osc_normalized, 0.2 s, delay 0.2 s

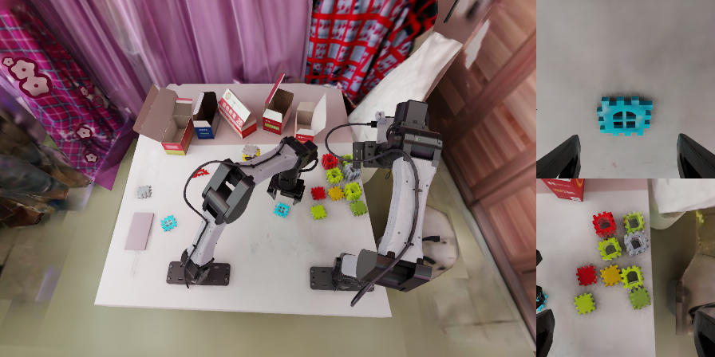R 278 -272 294, 44 1 -90, 2 -100 0, 98. L 252 -43 54, -20 4 -98, -27 -96 2, 69. Camera -140 3 944, 47 1 -88, 4 -100 0

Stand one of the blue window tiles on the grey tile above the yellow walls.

[0.000, 0.000, 0.000, 0.000, 0.000, 0.000, -1.00, -0.001, -0.002, -0.003, -0.001, 0.005, -0.007, -0.42]
